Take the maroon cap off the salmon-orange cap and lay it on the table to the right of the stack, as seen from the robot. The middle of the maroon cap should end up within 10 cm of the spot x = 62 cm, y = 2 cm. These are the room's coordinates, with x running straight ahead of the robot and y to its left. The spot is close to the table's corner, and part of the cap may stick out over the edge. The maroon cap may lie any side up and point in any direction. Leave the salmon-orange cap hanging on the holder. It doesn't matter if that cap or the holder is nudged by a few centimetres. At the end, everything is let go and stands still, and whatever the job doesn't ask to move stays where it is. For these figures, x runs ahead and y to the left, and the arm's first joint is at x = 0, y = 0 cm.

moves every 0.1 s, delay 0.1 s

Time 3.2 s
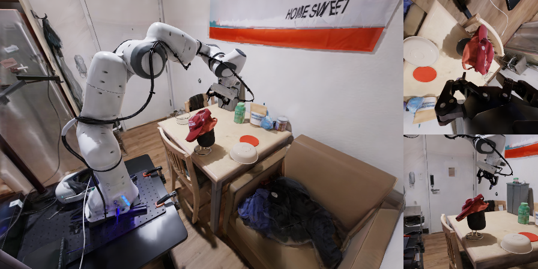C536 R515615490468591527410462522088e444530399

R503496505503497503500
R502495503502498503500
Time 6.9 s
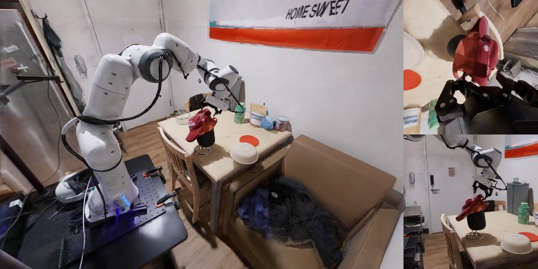C536 R504633497462589527411457516088e445534403

R500504501
hold
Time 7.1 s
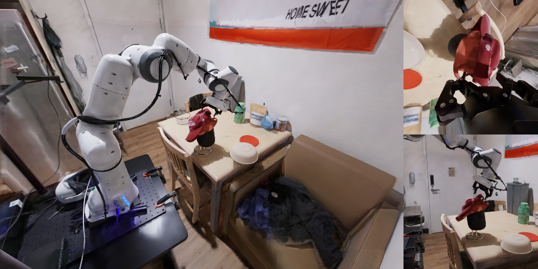C536 R504635498463589528411458516088e445534403

hold
R500498498
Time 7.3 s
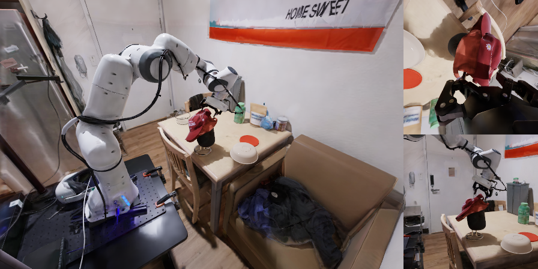C536 R504635498464589528410459516088e445534404

R500497497
R500497497
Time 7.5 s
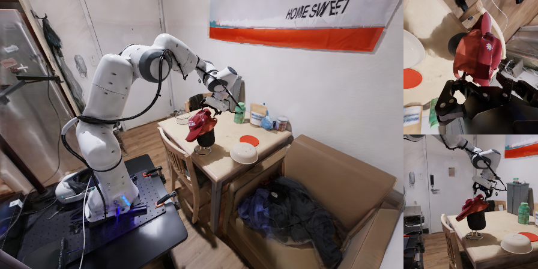C536 R504635498464589528410459516088e445533404

R499498497
R499499498
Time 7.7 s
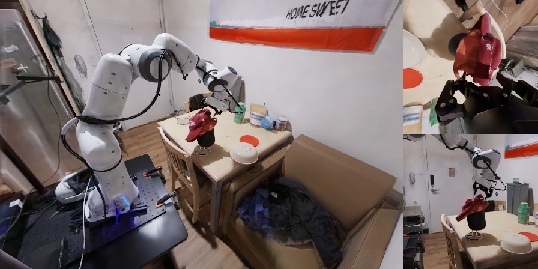C536 R504635498464589528410459516088e445533403

hold
hold
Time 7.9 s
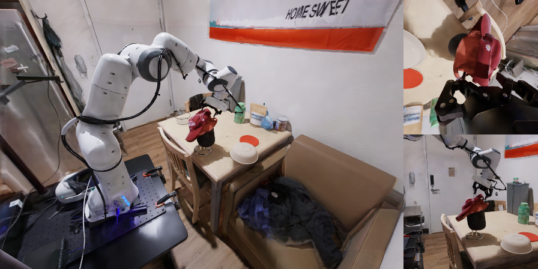C536 R504634497464589528410459516088e444533403

hold
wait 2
R500500500500500500460
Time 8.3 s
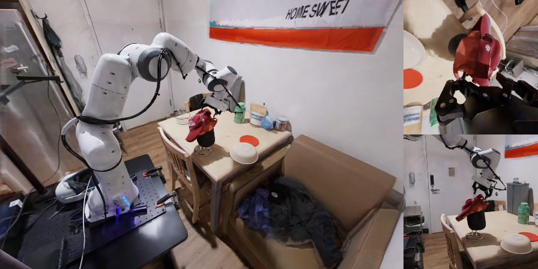C536 R504635497464589528410459516088e444533403

R500500500500500500460
R500500500500500500460
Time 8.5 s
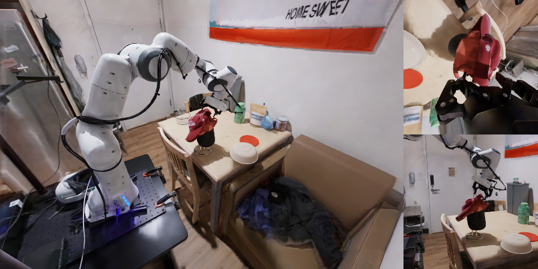C536 R504635497464589528410459516076e444533403

R500500500500500500460
R500500500500500500460
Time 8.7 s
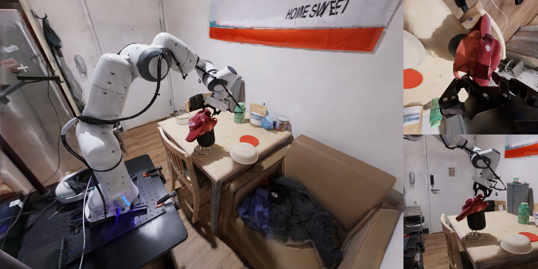C536 R504635497464589528410459516058e444533403

R500500500500500500460
R500500500500500500460
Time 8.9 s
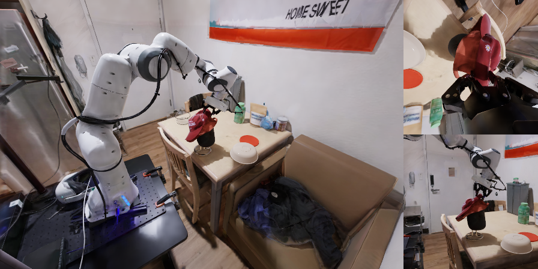C536 R504635497464589528410459516046e444533403

R500500501500500500460
R500500501500500500460
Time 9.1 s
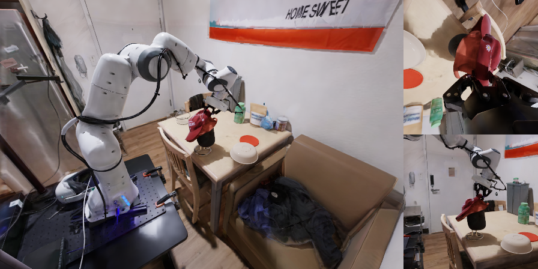C536 R504635497465589528410459516042e444533403

R500500501500500500460
R500500501500500500460
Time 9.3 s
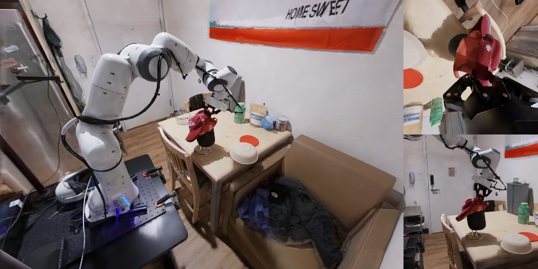C536 R504635497465589528410459516041e444533403

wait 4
R497490500501501503490
R494479500502501506490
R492468499503502511490
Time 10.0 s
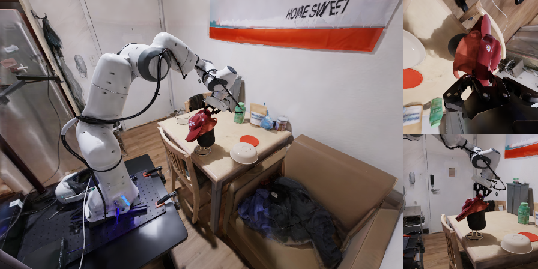C536 R503634498464589528410459516041e444532403

R492460495504502515490
R498456490505505519490
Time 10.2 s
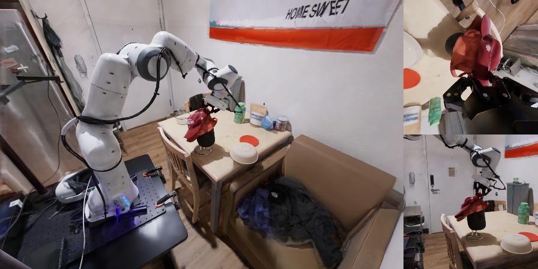C536 R502631498461587530412455516041e444532402

R503456486506507522490
R506458484506508524490
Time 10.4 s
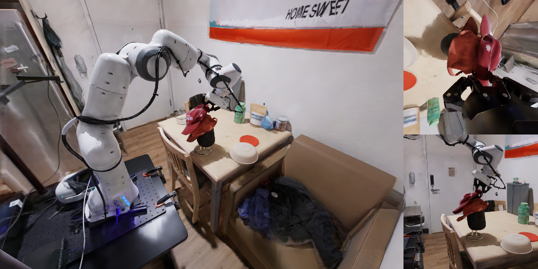C536 R502625496455583533417447516041e445532400

R507459484506509525490
R507464488505508523490
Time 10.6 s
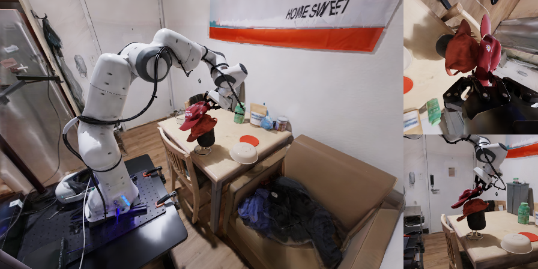C536 R503617492446574540425436518041e448532397

R506470492505507520490
R504481498503504514490
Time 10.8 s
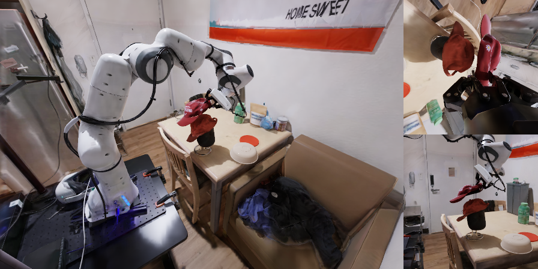C536 R504613490442569543431430519041e449532395

R502489502501502509490
R500494504500500507490
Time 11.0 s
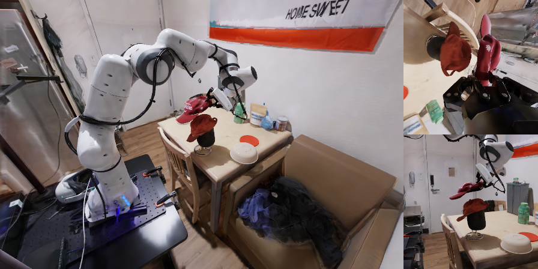C536 R505611489440565546435426519041e450532394

R499495505499500505490
R500495503499500505490
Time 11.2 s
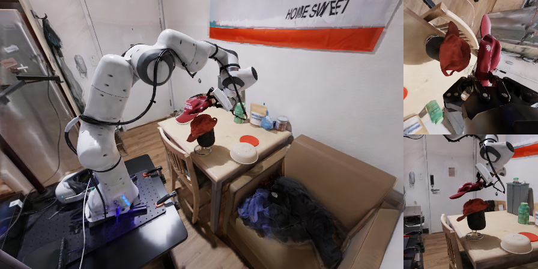C536 R504611490439564546436426519041e450533394

R501495502499500505490
R502496501500500504490
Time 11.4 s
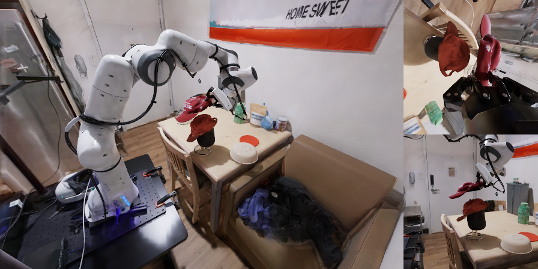C536 R504610490438564546437425519041e451533395

R503498501
R502500500
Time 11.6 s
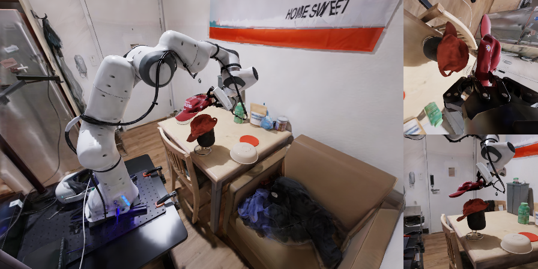C536 R504610490437562546438424519041e452534395

hold
hold
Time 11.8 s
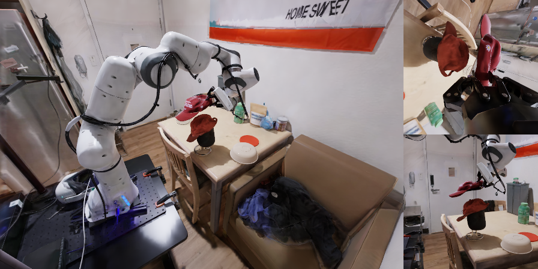C536 R505610490436562546439423519041e453535395

R498499501
hold
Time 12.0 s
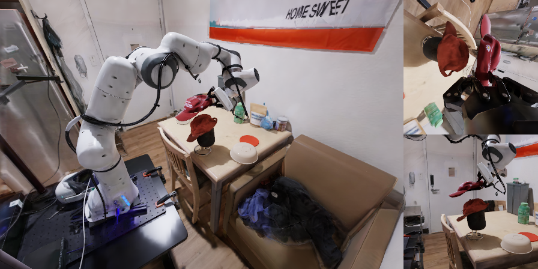C536 R505610490436562546439423519041e453535395

hold
hold
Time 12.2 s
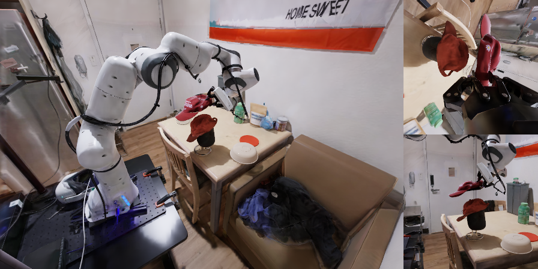C536 R505610490436562546439423519041e453535394

hold
R505500491500502500490
R510501483501503501490
R518501471502505502490
R522502462502506504490
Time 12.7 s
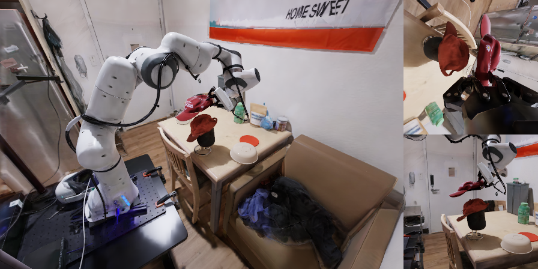C536 R507610489437561547440423520041e453535394

R519502464503505503490
R519503463504505503490
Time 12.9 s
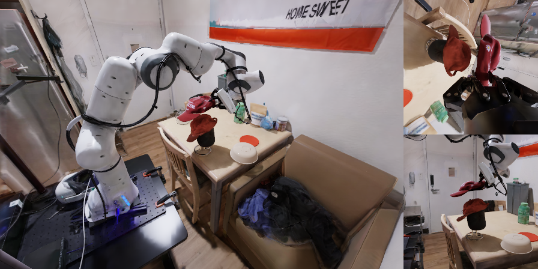C536 R511610483437560550443421522041e455535392

R518504463504505503490
R519504461504506503490
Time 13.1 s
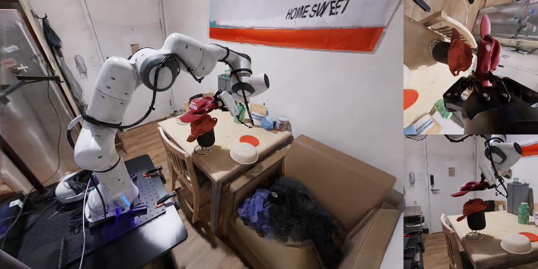C536 R515610477438557553446419523041e456535389

R513504470503504502490
R514503470504504502490
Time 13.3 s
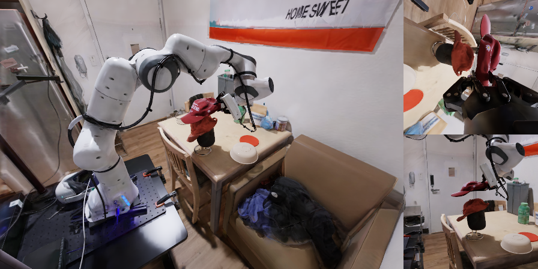C536 R519610471439555556448418524041e457535386

R516504468504504502490
R519504463504505502490
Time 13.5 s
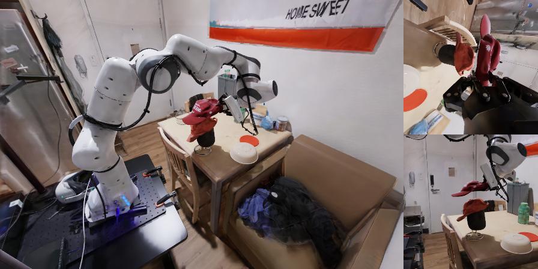C536 R521610467439554558450417525041e458535384

R515505471504503501490
R516506470504504502490
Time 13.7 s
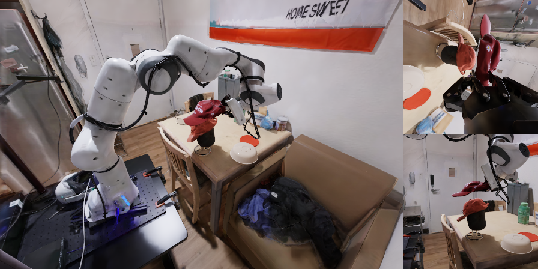C536 R523610463440553560451416525041e458535383

R518507469504504502490
R521507465504505503490
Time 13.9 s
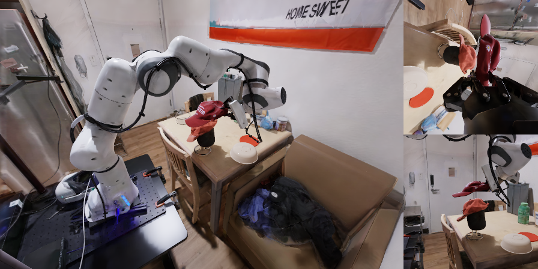C536 R526610458441551563453415526041e459536381

R517506472504503502490
R519508471504504502490
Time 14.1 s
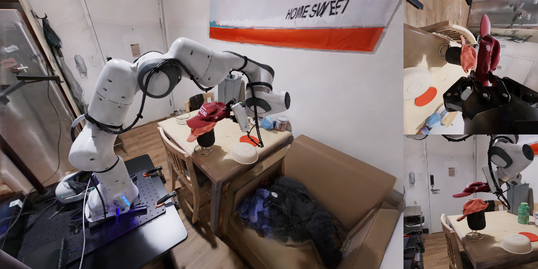C536 R529611452443549566457414526041e461537378

R522512471504504501490
R525514467504505502490
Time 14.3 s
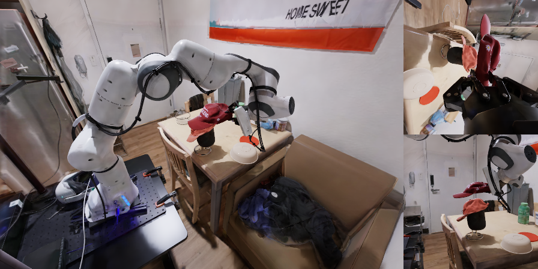C536 R532612448444547568458413526041e462538376

R519512475503504501490
R519517474504504501490
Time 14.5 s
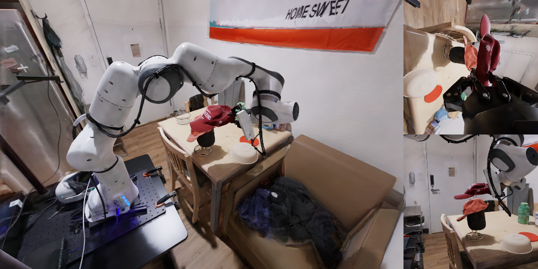C536 R535614443446546570461412527041e464539375

R520522474504504501490
R522526471504505501490
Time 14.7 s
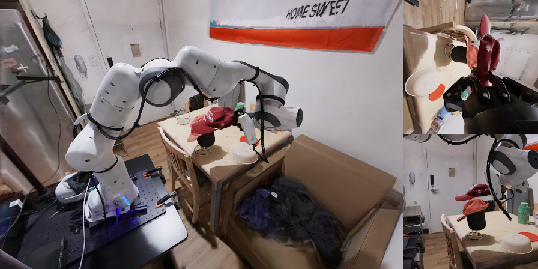C536 R538616439447544572463411527041e465541373

R517521478503503501490
R516526479503503501490
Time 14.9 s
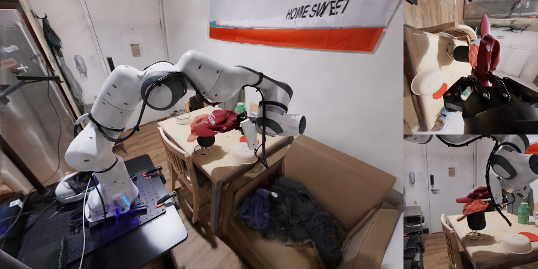C536 R540619436449543574464411527041e467543371

R516531481503503500490
R517538480503504500490
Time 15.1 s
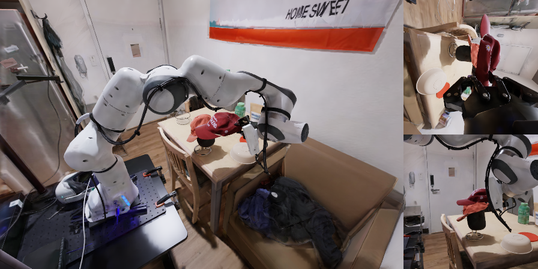C536 R542622433450542576466410527041e469545370

R513531485502503500490
R513535487502504499490
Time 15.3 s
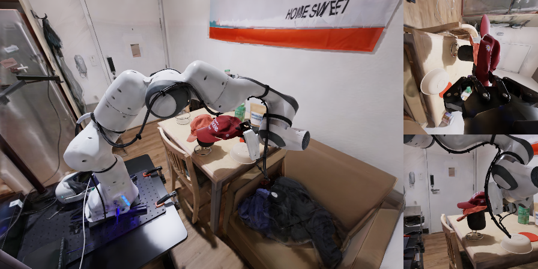C536 R544628429451540578469409527041e471549368

R513540490501504498490
R514546490501504498490
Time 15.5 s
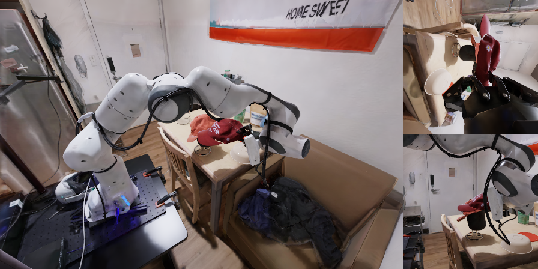C536 R545631428452539578470408527041e472551368

R512538493500504497490
R511542495500504497490
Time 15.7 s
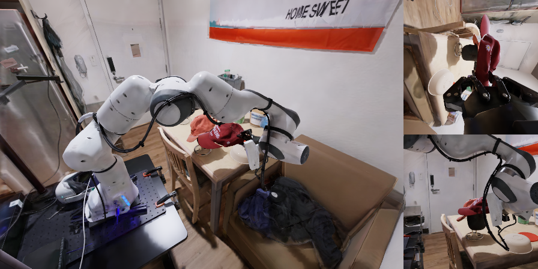C536 R545636426453538580471408527041e473553367

R510545496500504497490
R510550497500504497490
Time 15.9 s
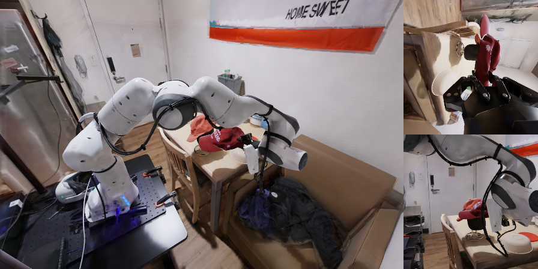C536 R546642426454538580472408527041e475556367

R509541497500503497490
R508543498500503496490
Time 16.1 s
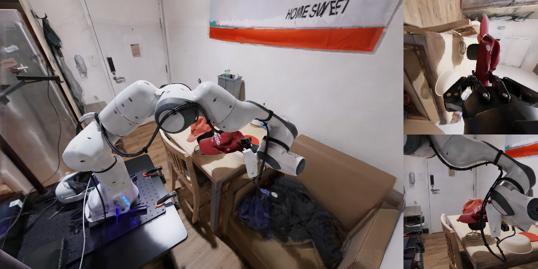C536 R546649425456537581473408527041e476560366

R509545498499503496490
R508550498499503496490
